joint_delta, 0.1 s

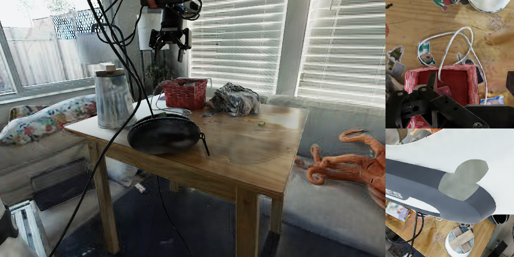R joints 19 21 -1 -78 -1 80 -4, 550 173 160, -31 -13 -94, -37 93 0, 87. Camera 97 -441 231, 62 68 -38, 73 -68 -2

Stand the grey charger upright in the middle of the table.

R491536501534483559420501
